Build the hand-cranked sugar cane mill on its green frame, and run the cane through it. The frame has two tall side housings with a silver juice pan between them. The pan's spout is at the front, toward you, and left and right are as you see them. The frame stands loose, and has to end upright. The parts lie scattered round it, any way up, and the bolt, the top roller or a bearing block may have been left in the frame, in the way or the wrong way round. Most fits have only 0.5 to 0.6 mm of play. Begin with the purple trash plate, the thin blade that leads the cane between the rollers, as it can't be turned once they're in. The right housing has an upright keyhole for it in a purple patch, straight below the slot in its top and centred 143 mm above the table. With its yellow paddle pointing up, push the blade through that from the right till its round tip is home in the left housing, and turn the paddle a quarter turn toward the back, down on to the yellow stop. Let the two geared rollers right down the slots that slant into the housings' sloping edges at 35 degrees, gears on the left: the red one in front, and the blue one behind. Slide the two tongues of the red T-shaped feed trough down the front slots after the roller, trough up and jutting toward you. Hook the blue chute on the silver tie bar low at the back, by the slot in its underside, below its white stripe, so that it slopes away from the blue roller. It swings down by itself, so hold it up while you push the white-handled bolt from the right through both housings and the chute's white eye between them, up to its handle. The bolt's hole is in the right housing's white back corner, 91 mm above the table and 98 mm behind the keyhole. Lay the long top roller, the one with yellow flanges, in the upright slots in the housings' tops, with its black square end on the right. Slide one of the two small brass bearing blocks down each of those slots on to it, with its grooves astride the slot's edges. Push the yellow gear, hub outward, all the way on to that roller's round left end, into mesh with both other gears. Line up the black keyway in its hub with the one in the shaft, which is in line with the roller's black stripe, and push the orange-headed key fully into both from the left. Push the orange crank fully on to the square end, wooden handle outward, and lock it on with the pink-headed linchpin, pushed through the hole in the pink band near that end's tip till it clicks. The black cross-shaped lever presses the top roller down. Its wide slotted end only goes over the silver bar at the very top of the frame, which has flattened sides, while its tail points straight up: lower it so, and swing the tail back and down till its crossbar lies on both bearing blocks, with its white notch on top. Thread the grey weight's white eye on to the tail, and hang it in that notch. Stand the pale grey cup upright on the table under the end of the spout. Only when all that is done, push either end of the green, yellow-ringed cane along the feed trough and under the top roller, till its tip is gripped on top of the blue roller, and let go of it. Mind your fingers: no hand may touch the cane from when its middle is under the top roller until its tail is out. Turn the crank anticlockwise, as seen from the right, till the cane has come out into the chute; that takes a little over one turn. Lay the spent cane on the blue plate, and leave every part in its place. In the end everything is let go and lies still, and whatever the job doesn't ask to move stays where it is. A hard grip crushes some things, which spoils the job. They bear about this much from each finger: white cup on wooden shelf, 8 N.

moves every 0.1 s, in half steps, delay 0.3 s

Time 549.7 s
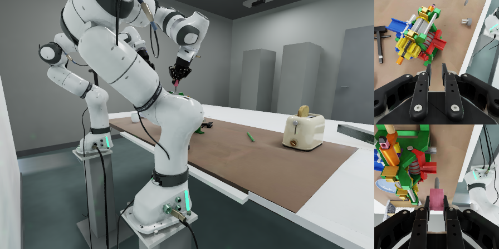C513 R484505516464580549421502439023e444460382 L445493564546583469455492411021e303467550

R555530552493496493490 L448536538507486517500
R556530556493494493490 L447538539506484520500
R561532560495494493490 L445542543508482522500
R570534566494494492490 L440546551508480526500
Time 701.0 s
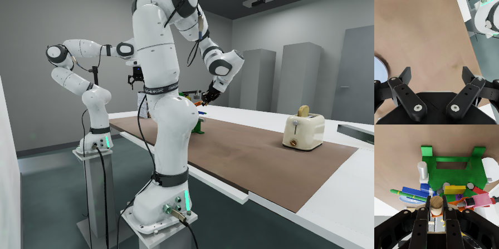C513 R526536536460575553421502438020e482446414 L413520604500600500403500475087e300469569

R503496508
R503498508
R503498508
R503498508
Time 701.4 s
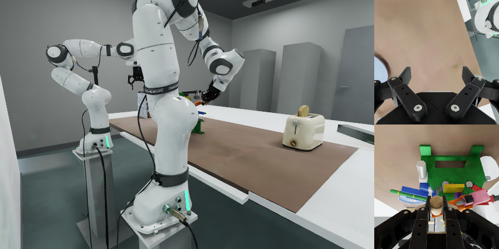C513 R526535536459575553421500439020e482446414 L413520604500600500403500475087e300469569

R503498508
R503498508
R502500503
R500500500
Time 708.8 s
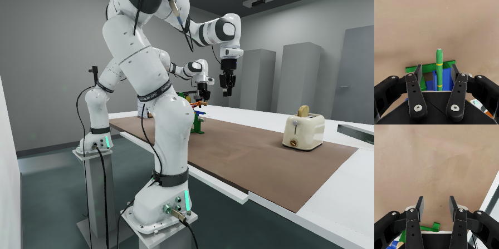C513 R549520485500600500441500419045e460449406 L528546594500592462562470427053e416474578

L506490498501492502500
L503492498501494502500
L502492499
L500494500
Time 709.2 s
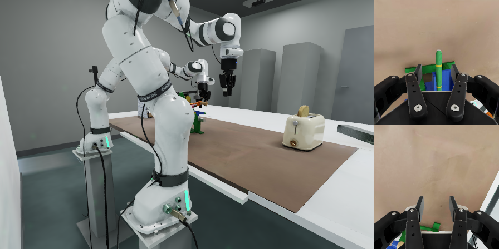C513 R549520485500600500441500419045e460449406 L529546594501592462563470428053e416474578

L498496501
L497498502
L497500502
L496500501
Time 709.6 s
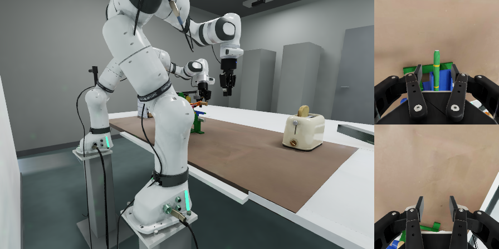C513 R550520486500600500441500419045e460449406 L530545594502592462565470430053e416474578

L496500501
L496500501
L496500501
L496500501
L496500501
L496500501
L497500502
L497500502
L497500502
L497500502
L497500502
L497500502
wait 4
L499520491
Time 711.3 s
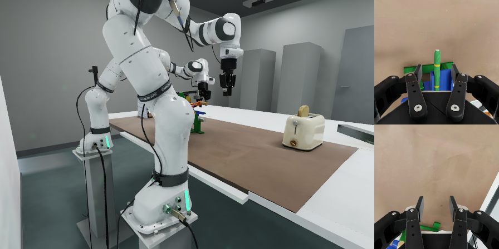C513 R549520486500600500441500419045e460449406 L529545594501593462565470430053e416474578

L500538483499502498500
L500542483
L502548482
L503546483
L504544485
L505534487502504496500
L505530489501504494500
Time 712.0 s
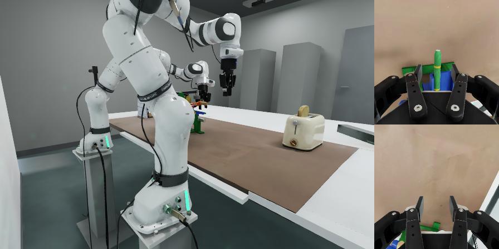C513 R549520486500600500441500419045e460449406 L529550592500592461565470430053e417474577

L506526491501504494500
L507526493501502494500
L507528493
L507528493
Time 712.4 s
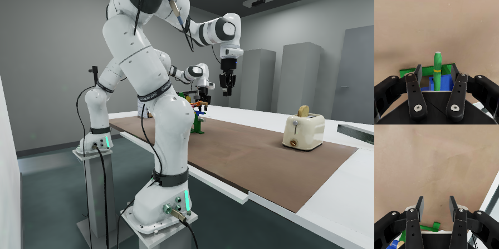C513 R549520486500600500441500419045e460449406 L528554590500592461565471430053e417474576

L507526493501502494500
L508522494501502494500
L507516495501502494500
L508512497501502494500
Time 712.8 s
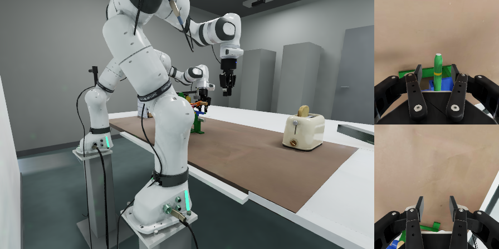C513 R549520486500600500441500419045e460449406 L528557589500592461565471430053e417474576

L509510499501502494500
L507510500501502494500
L507510500501502494500
L506508498
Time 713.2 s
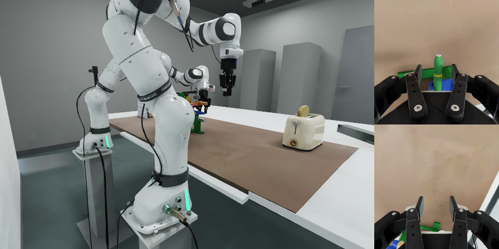C513 R549520486500600500441500419045e460449406 L528558588500592461565471430053e417474576

L503506498
hold
hold
hold
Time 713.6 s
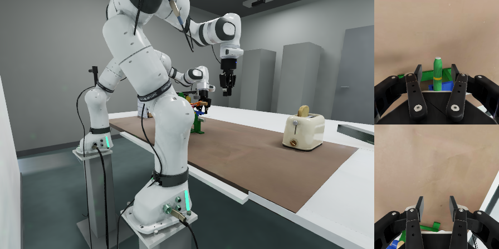C513 R549520486500600500441500419045e460449406 L529559588501593462564470429053e417474576

L502496499
L501496497
L501496497
L499498496
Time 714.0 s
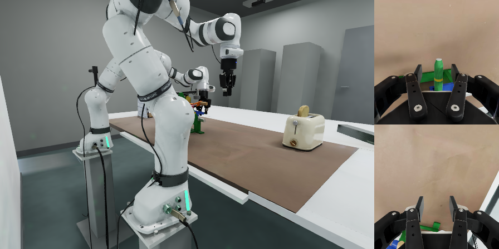C513 R549520486500600500441500419045e460449406 L529560589501593463563471428053e417474575

hold
hold
L499500498500500500460
L500500500500500500460
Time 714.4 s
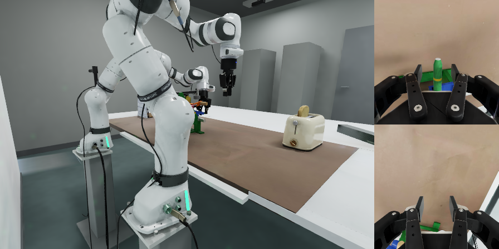C513 R549520486500600500441500419045e460449406 L529559588502593462564470429053e417474575

L500500500500500500460
L500500500500500500464
L500500500500500500480
L500500500500500500486
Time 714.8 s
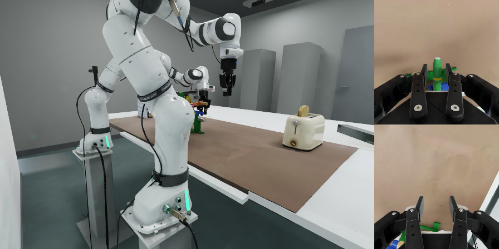C513 R549520486500600500441500419045e460449406 L529559588501592462564470429027e417474575

L500500500500500500486
L500500500500500500486
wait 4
L506490505
L512480511
L526460521
L538444530
L535454527
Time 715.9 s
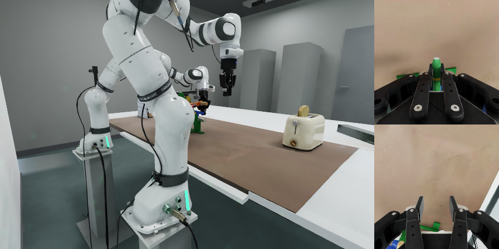C513 R549520486500600500441500419045e460449406 L529559588502592462564470429014e417474575

L530476523
L523502516
L517514510499496506490
L515514507499496506490
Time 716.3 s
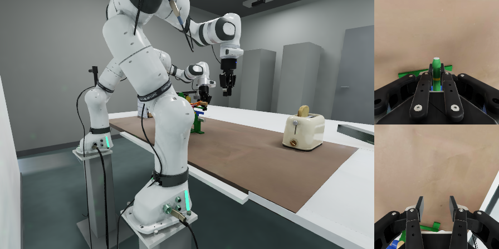C513 R549520486500600500441500419045e460449406 L531551590503593462562469428014e417475576

L513510508499496506490
L515502507
L517494508
L515486504
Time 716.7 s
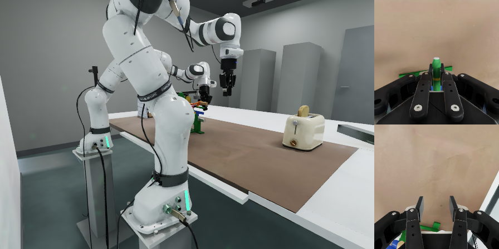C513 R549520486500600500441500419045e460449406 L532551591502593462562469428014e419476577

L510482500
L504486499
L499492498
L497498499
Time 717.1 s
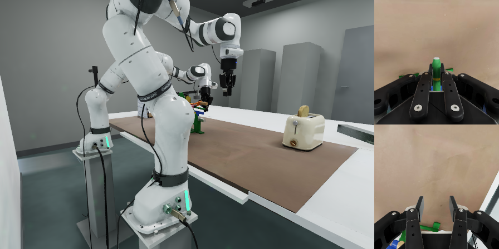C513 R549520486500600500441500419045e460449406 L534553592501592462564470429014e421480578

L494502499
L494502499
L494502502
L494502502
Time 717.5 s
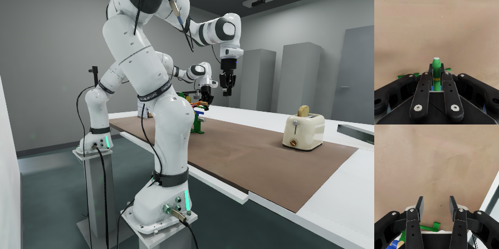C513 R549520486500600500441500419045e460449406 L535551592502592462564469429014e421480578

L494502502
L494502502
L496502501
L496500501
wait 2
L498496501
L498496501
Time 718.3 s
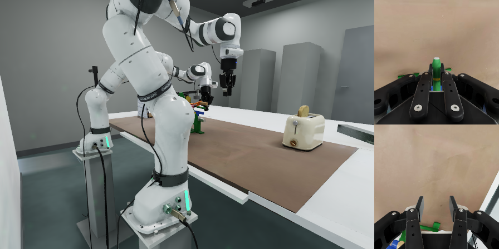C513 R549520486500600500441500419045e460449406 L535552592501592461564470429014e421480578

hold
hold
hold
hold
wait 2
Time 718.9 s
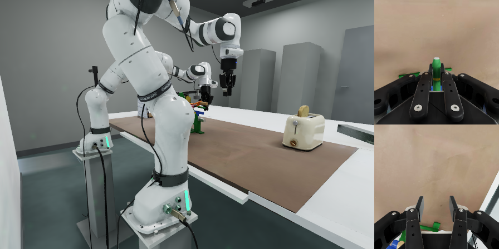C513 R549520486500600500441500419045e460449406 L534551592501592462564470429014e421480578

L488508525501508497490
L475514551503516493490
L462520575503524491490
L466516567502520492490
L463514569502522492490
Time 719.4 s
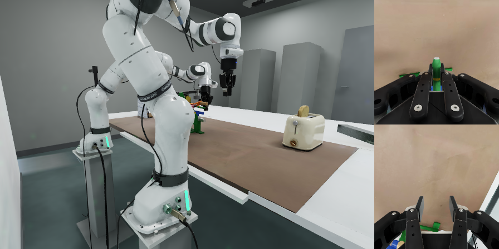C513 R549520486500600500441500419045e460449406 L533552593501593462563470428014e420479579

L463514569502524492490
L460518576502526489490
L467514561502520492490
L465516565502522492490
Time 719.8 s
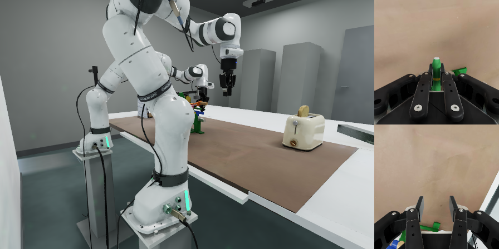C513 R549520486500600500441500419045e460449406 L529554602500593463555469423014e419478581

L463516569503524491490
L459518579505528489490
L466514564503522491490
L466514567502522492490
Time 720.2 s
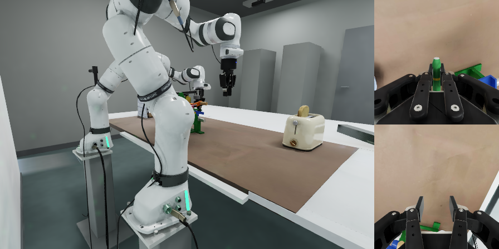C513 R549520486500600500441500419045e460449406 L523557614500593464544468416014e417477585

L464516571503522491490
L459518582503526491490
L468516566503520491490
L465516570503522491490
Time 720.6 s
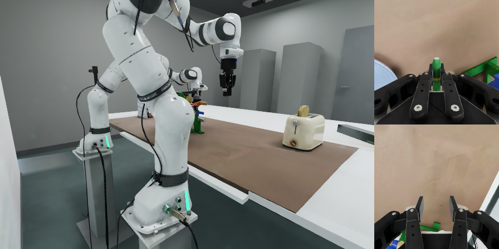C513 R549520486500600500441500419045e460449406 L517560624499594465533468411014e415477588

L465518573503524491490
L462520582503528491490
L470516569502522492490
L471520571503520491490
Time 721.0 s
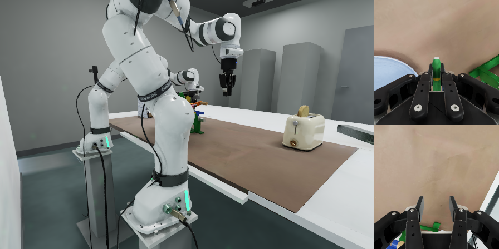C513 R549520486500600500441500419045e460449406 L512562633500594466524467409014e414477591

L473522567504520492490
L476526565504520492490
L479524561503520493490
L484522555504516495490
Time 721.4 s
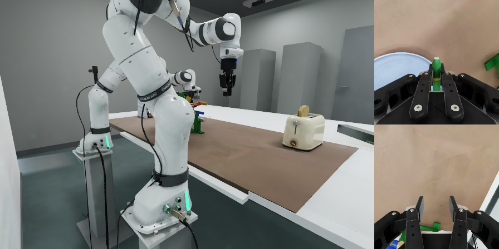C513 R549520486500600500441500419045e460449406 L506564643500595468511468406014e412477594

L492528544502512496490
L499532534502510496490
L504534527501508497490
L506534523502506499490
